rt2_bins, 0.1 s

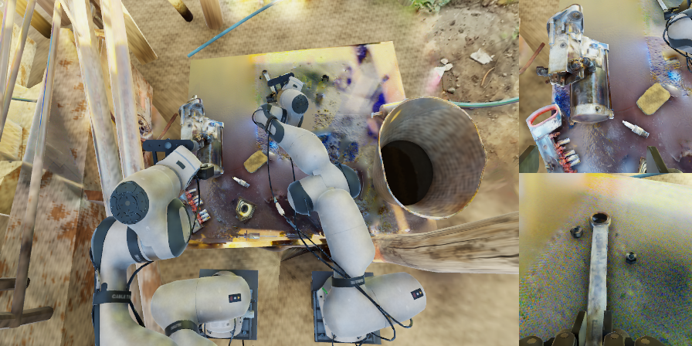R 894 24 19, 66 26 -70, 37 -93 0, 18. L 353 269 419, 51 0 -86, -1 -100 -1, 89. Camera 75 25 1150, 34 6 -94, 2 -100 -6

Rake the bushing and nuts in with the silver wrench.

0 128 128 128 128 128 128 254 128 128 128 128 128 128 0
